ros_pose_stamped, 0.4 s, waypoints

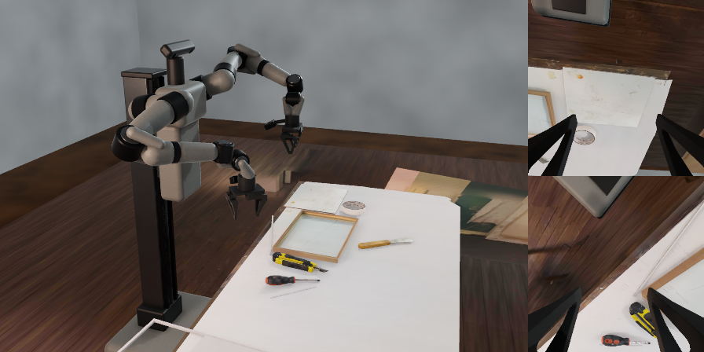R 314 -171 108, -3 -1 -100, 73 68 -3, 73. L 315 309 195, 2 1 -100, -14 99 0, 89. Camera 930 -1647 823, -33 88 -34, 94 35 0
right_pose: {position: {x: 0.3142, y: -0.1707, z: 0.1079}, orientation: {x: -0.399, y: -0.917, z: 0.011, w: 0.010}}
right_gripper: {position: 0.0732}
left_pose: {position: {x: 0.3152, y: 0.3089, z: 0.1951}, orientation: {x: -0.073, y: 0.997, z: 0.003, w: 0.008}}
left_gripper: {position: 0.0891}

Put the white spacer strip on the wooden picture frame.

right_pose: {position: {x: 0.3321, y: -0.1470, z: 0.1009}, orientation: {x: -0.588, y: -0.809, z: 0.000, w: -0.002}}
right_gripper: {position: 0.0512}
left_pose: {position: {x: 0.3170, y: 0.4164, z: 0.2024}, orientation: {x: -0.130, y: 0.992, z: 0.000, w: 0.005}}
left_gripper: {position: 0.0889}
